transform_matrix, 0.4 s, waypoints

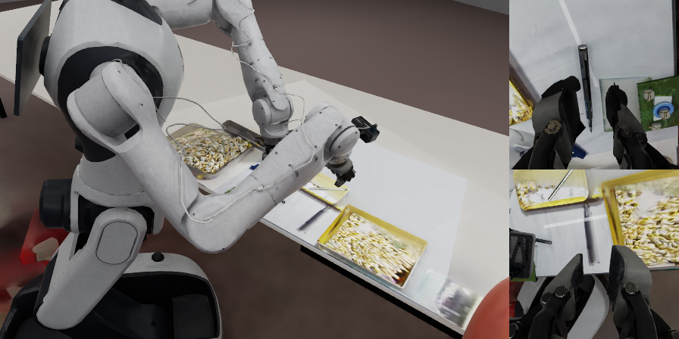R 506 -139 211, 34 46 -82, 48 -83 -27, 24. L 384 49 56, 4 -13 -99, -92 -38 1, 22. Camera 133 -999 858, 14 81 -57, 99 -17 0
right matrix: 0.809 0.480 0.340 0.506 0.301 -0.834 0.463 -0.139 0.506 -0.272 -0.819 0.211; gripper: 0.024
left matrix: 0.378 -0.925 0.043 0.384 -0.916 -0.381 -0.127 0.049 0.134 0.009 -0.991 0.056; gripper: 0.022

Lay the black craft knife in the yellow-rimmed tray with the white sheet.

right matrix: 0.810 0.479 0.339 0.506 0.300 -0.834 0.463 -0.139 0.505 -0.273 -0.819 0.211
left matrix: 0.376 -0.925 0.052 0.391 -0.916 -0.380 -0.128 0.056 0.138 0.000 -0.990 0.049
